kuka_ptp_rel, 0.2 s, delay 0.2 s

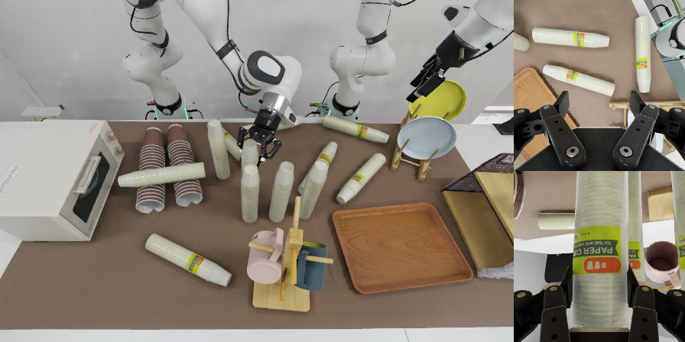R joints 47 10 8 -117 -72 111 -57, 499 -42 190, 78 -40 -48, 46 89 1, 49. L joints -15 -25 13 -114 -8 82 120, 382 416 360, -13 -22 -97, -87 49 1, 77. Camera 976 -44 797, -59 3 -81, 2 100 2

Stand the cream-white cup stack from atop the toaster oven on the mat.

R: PTP_REL {A1 -0.01, A2 -0.02, A3 0.01, A4 0.05, A5 0.06, A6 -0.03, A7 -0.06}
R: GRIP(15.7)
L: PTP_REL {A1 0.32, A2 -0.70, A3 -3.69, A4 -5.73, A5 -0.74, A6 6.03, A7 -10.32}
L: GRIP(76.4)
